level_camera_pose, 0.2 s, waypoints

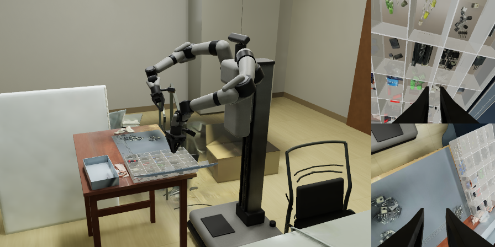R -140 623 1947, 28 82 -49, -7 -49 -87, 24. L -60 731 1611, -13 99 -7, 55 1 -84, 12. Camera 823, 0 34 94, 100 0 0
R465656737528582451493451413024 L485683653487599493555501416012

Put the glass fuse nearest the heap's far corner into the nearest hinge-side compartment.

L477683657484598491561503420012
